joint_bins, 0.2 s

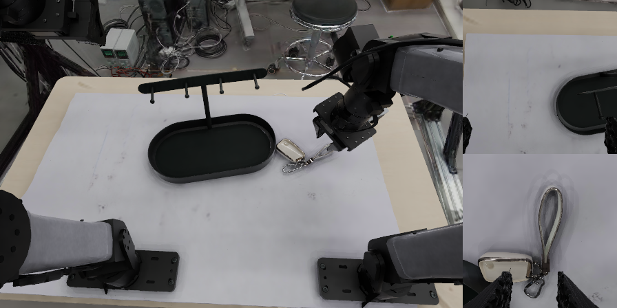R joints 13 82 53 -51 -4 65, 260 -161 77, 16 10 -98, -78 -59 -19, 33. L joints 13 76 98 -83 6 11, 274 275 309, 49 1 -87, 0 -100 -1, 94. Camera -78 11 561, 52 5 -85, 5 -100 -3

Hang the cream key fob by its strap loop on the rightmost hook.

129 128 128 128 129 129 87 128 128 128 128 128 128 255
